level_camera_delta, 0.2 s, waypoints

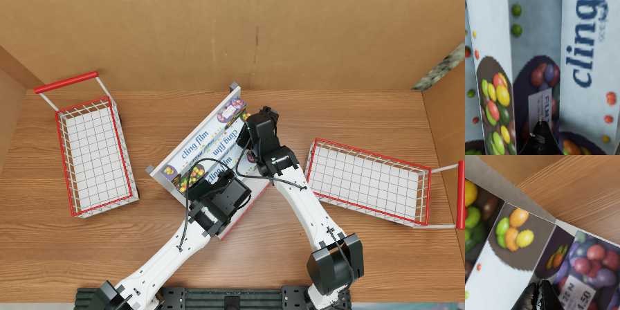R 50 799 346, -22 72 66, 88 44 -18, 0. L -100 803 173, -37 73 58, 54 67 -51, 0. Camera 988, 0 95 32, 100 0 0

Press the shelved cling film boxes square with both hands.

R538504501497491526500 L499500471504498503500
